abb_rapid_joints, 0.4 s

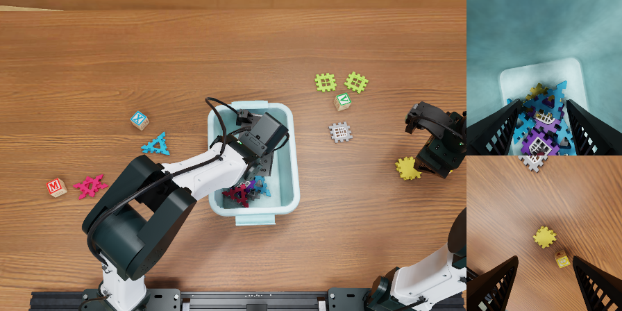R joints -25 103 76 -63 -8 -77, 305 -374 105, 6 10 -99, 77 -63 -2, 77. L joints -41 111 63 -20 -13 -30, 329 4 27, 41 -7 -91, -16 -99 1, 67. Camera 13 33 896, 34 1 -94, 0 -100 -1
T_ROB_R: MoveAbsJ [-25.3,103.0,76.2,-62.7,-7.6,-76.7], vmax, fine, tool0;
T_ROB_R: g_MoveTo 77.5;
T_ROB_L: MoveAbsJ [-41.2,111.4,62.6,-20.5,-13.0,-30.2], vmax, fine, tool0;
T_ROB_L: g_MoveTo 66.5;

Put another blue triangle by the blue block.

T_ROB_R: g_MoveTo 77.7;
T_ROB_L: MoveAbsJ [-41.4,110.7,63.6,-21.2,-13.5,-30.4], vmax, fine, tool0;
T_ROB_L: g_MoveTo 47.4;
